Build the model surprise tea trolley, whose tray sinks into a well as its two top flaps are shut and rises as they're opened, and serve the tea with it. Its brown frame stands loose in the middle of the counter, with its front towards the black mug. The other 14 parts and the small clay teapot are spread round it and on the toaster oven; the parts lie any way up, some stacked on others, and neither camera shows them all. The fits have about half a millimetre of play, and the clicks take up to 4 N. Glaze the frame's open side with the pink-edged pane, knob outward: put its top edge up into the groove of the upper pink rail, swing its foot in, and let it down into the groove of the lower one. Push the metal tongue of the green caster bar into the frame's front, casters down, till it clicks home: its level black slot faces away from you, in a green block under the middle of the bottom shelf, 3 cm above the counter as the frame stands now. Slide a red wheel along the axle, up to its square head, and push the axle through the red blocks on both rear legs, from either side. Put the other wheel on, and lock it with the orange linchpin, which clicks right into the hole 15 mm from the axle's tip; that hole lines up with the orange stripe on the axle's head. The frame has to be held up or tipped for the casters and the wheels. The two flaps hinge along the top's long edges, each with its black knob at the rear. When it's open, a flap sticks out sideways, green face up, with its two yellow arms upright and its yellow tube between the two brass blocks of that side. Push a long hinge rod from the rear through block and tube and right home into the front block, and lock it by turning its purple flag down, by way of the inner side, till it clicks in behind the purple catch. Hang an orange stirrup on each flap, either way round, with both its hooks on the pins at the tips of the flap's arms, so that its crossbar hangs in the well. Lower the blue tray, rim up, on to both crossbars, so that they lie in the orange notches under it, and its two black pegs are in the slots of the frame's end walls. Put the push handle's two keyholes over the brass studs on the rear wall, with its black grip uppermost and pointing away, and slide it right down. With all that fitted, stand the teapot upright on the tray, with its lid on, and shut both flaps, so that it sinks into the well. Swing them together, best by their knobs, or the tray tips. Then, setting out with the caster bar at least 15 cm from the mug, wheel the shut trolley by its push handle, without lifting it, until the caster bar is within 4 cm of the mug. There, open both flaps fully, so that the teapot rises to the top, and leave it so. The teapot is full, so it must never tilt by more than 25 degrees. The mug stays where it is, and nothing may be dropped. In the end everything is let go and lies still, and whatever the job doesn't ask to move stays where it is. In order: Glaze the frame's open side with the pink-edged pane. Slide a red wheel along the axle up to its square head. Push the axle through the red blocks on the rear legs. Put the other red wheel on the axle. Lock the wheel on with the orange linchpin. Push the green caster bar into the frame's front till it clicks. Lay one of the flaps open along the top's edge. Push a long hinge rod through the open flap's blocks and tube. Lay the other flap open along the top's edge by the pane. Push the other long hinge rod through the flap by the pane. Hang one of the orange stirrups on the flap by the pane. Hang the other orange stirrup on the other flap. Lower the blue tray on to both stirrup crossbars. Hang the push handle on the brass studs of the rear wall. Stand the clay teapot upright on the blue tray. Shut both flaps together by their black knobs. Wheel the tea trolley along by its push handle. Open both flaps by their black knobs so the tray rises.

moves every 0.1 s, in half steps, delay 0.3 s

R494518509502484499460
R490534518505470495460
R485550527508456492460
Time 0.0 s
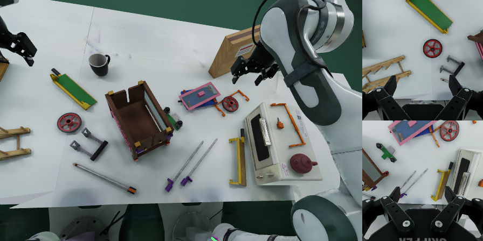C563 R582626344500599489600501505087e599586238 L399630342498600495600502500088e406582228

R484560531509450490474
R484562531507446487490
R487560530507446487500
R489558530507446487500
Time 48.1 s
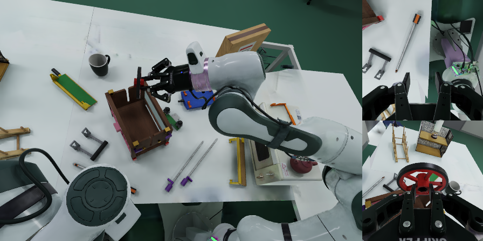C563 R493626333416553513498474597029e638605252 L471654251481598505502505400046e397589165

R548530479469512503490 L516578483498532500500
R555530478465514502490 L518592484496536501500
R544528480471512501490 L515574487496528501500
R544528480471512501490 L513580489496528501500
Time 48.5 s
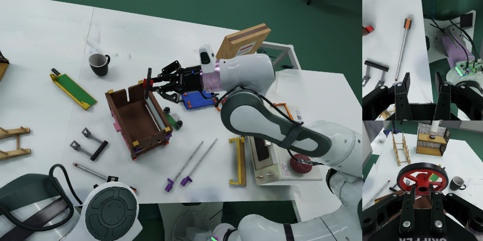C563 R501626333414550510504488599029e645608250 L473666247480598507486504401046e395589165

R546530478469512501490 L512584493496530501500
R551532477465512502490 L512596493495534503500
R542530479471510499490 L508576494496528501500
R553530478465512502490 L507548496496520501500
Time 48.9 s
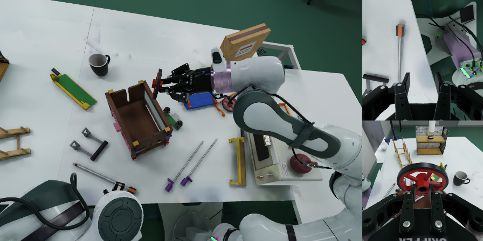C563 R508626333413548508510500600029e650610247 L474677246479598508473502404046e396588168

R563532476456514504490 L506522499498512500500
R578534475448516504490 L506508501500508498500
R588534476445518505490 L506504501500506498500
R590534474443516505490 L504502501502506499500
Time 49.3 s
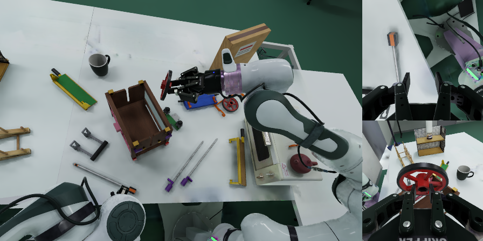C563 R515626332411545506514516598029e655613244 L475686245478597507464499407046e397586170

R589536472441516505490 L502502499
R585540473441514505490 L500504498
R580542474441514505490 L500502500
R553542478454510502490
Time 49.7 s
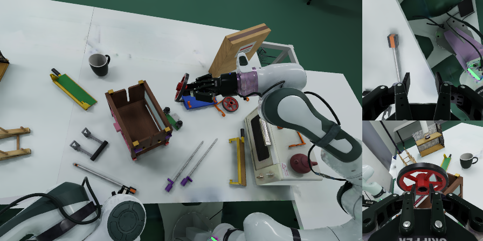C563 R530627332409540501519540590029e662617238 L476686245479597508462499408046e397586171

R548546481457510500490
R540548481459508499490
R539550483460508497490
R530546485466506494490
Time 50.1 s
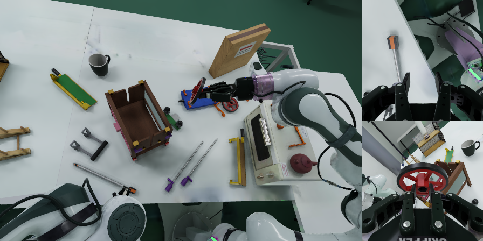C563 R540628331407536498521558579029e667621233 L476687245479597508461500408046e397586171

R524546485468506495490
R520546486471504493490
R518548486473504494490
R515548487475504494490
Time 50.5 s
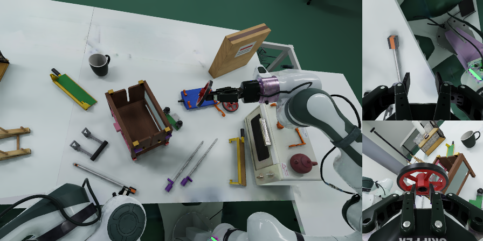C563 R546630330406533496521568570029e669623230 L476687245479597509461500408046e397586171

R515546487475504494490
R513546487475504494490
R513546487477504493490
R511544486479504493490
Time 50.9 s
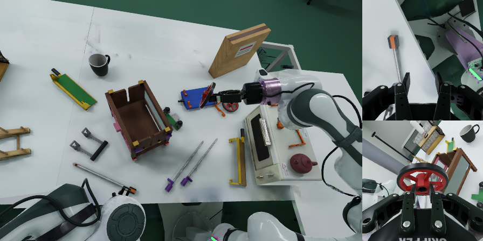C563 R550631330405531495521574564029e670624229 L476687245480597509461500408046e397586170

R506540485481502491490
R502538484483502492490
R497536485485500492490
R497536485488500491490
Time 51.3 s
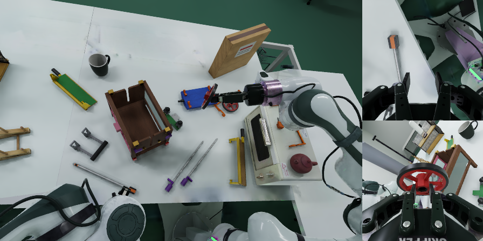C563 R552633330405530495521578559029e670624228 L476687245480597509461500408046e397586170

R497536487488500491490
R497536487488502491490
R498532489490502491490
R499526494494502492490
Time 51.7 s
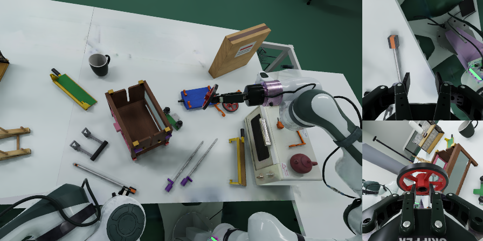C563 R552633329405530494521579558029e670624227 L476687245480597509461500408046e397586170

R500518498497502493490
R501510502
R499506504
hold
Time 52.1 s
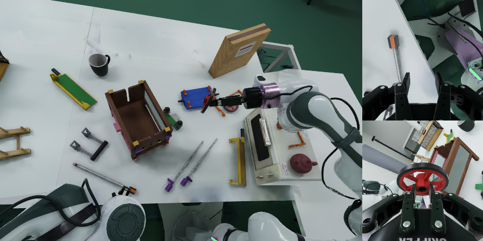C563 R552637328405531492522581554029e671624227 L476687245479597509461500408046e397586170

hold
R500496502
R501494502
R501492502
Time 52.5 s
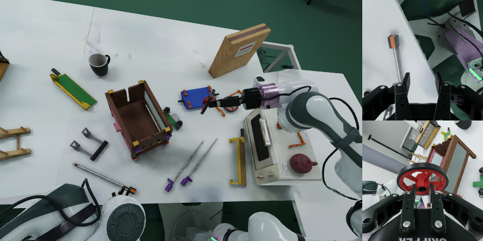C563 R552638328406533493525581554029e670622226 L475687245479597509461500408046e397586170

R501492502
R500494502
R500494502
R498494500
R498494500
R498496500 L513522513
R498496500 L526544529
R498496500 L541566543
R498496500 L536564537
L542570541
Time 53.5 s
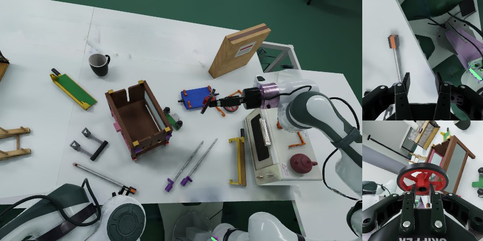C563 R552638328406534493525581554029e670622226 L476688246480597510461501408046e399586172

L548570542
L557572546
L551560537
L546562531
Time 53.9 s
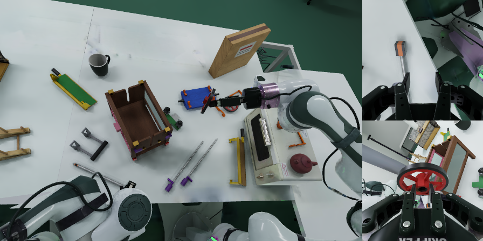C563 R552638328406533493525581554029e670622226 L480697252480597510460501408046e406583180

L541562528
L535560527
L532554522
L527538515
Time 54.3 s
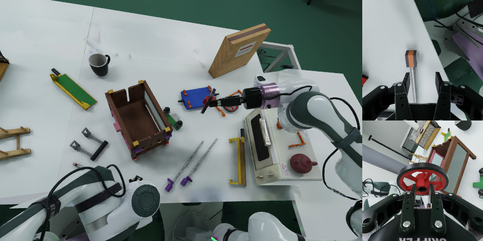C563 R552637328406533493524581554029e670623226 L484705257479597509460500408046e414580190

L520532509
L515528506
L511528505
L509528504
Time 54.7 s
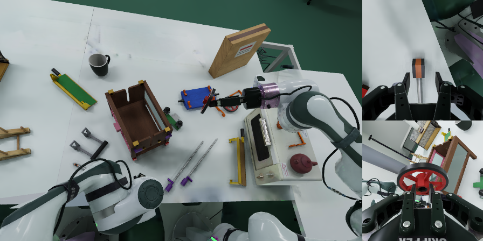C563 R552637328406533493524581554029e670623226 L487712260479597508460499408046e419580199

L507528504
L505528503
L503528503
L504524501
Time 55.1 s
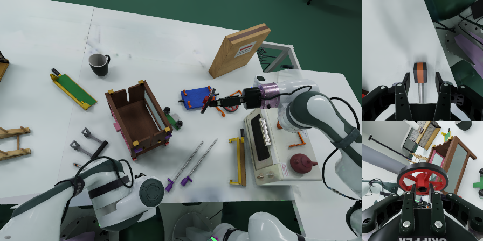C563 R552637328406533493524581554029e670623226 L487714260479597508460499408046e420580202

L504520501
L504514499
L504512499
L504510499
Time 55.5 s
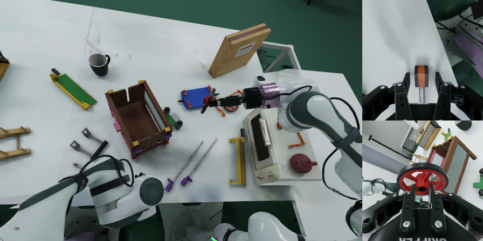C563 R552637328406533493524581554029e670623226 L487717261479597508460499408046e421580205

L504508501
L502508499
L500506498
L500504498
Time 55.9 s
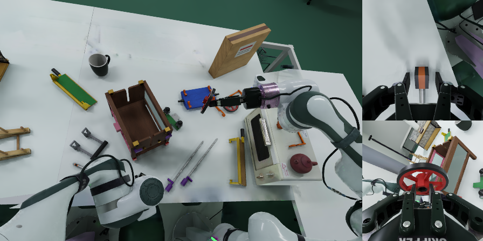C563 R552637328406533493524581554029e670623226 L487717261479597508460499408046e421580205

hold
hold
hold
hold
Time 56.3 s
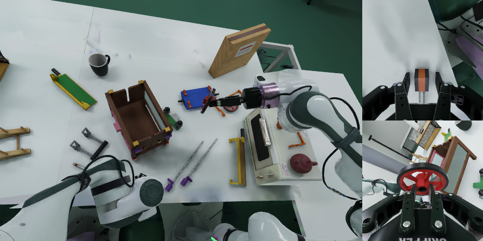C563 R552637328406533493524581554029e670623226 L488718261479597509461500408046e422580206

L500498500500500500460
L500498500500500500460
L500500500500500500460
L497498497498500500473
L497498497498500500478
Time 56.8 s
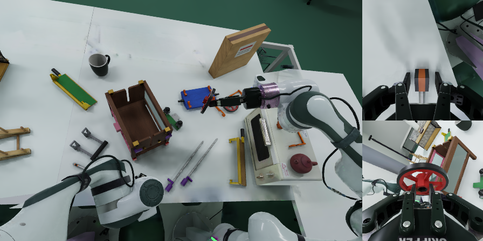C563 R552637328406533493524581554029e670623226 L488718261480597509461501408028e422580206

L497498497498500500478
L497498497498500500478
L497498497
L497498497
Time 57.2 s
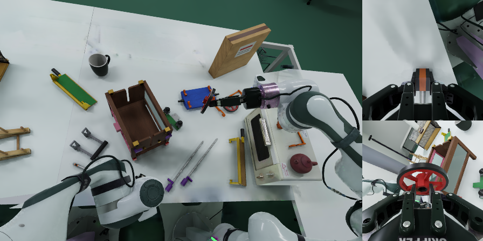C563 R552637328406533493524581554029e670623226 L488718261480597509462500408023e421580205

L497498497
L497498497
L497458497
L497418497
L496380499
L498352501
L498382500
L498422500
L497462497
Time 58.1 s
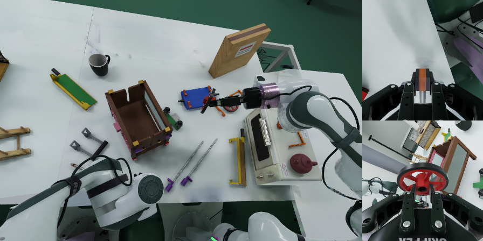C563 R552637328406533493524581554029e670623226 L488710260481598507463499407023e419580200

L497484497
L497492497
L496492499
L500492500
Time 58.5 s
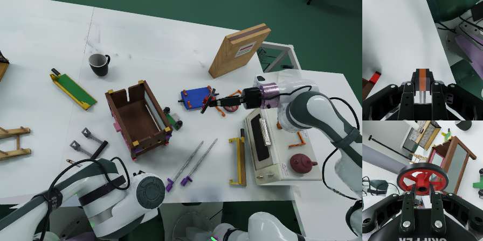C563 R552637328406533493524581554029e670623226 L488698261481598510462502408023e414580190

L504492499
L506494499
L504498499
hold
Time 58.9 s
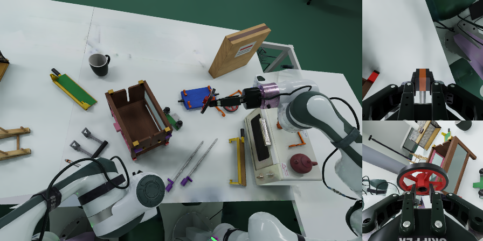C563 R552637328406533493524581554029e670623226 L487698260480598509461500408023e414580190

hold
hold
hold
hold
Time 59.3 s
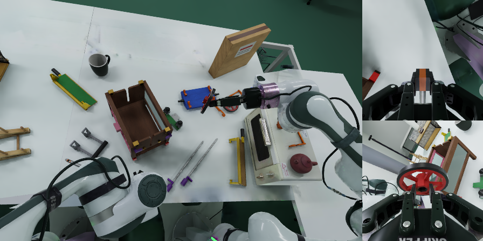C563 R552637328406533493524581554029e670623226 L487697260480598509461500408023e414580190

hold
hold
hold
L501474502505486495490
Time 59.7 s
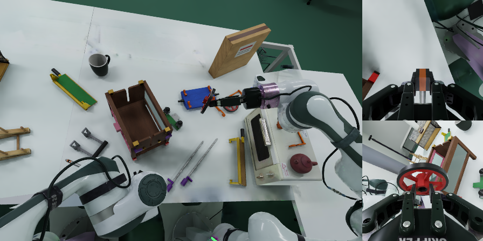C563 R552637328406533493524581554029e670623226 L487698260480598508461500408023e414580191

L501446504511472490490
L499422506516458485490
L492406506518452484490
L488402507520448484490
L486402509520446484490
L485406513519446482490
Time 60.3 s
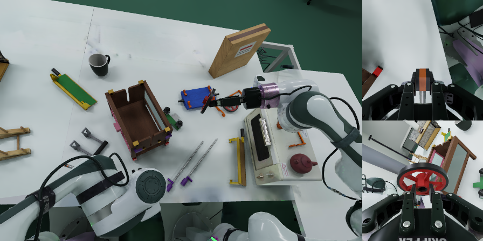C563 R552637328406533493524581554029e670623226 L489690261484598508475504403023e411581187

L485410519517446481490
L483412527517444481490
L482414531515444481490
L483416535513444480490
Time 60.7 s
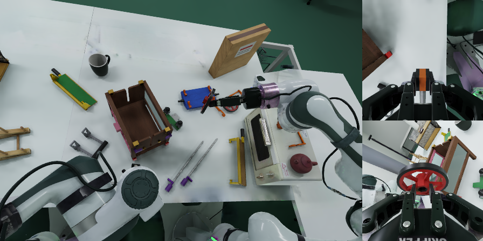C563 R552637328406533493524581554029e670623226 L489676263491599513500513401023e407583178

L485418538511444480490
L484422541511444480490
L485424546509444480490
L484428550509444478490
